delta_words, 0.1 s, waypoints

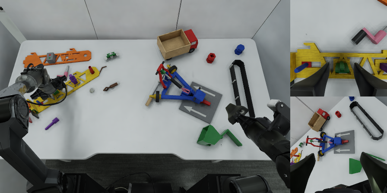R 274 587 191, -11 70 71, 80 49 -36, 90. L -412 815 385, -15 97 20, 80 0 60, 48. Camera 847, -2 92 40, 100 2 0

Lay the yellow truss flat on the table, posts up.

R right 0 tipaway 0 open 1 L left 1 down 2 away 3 tipaway 1 close 16
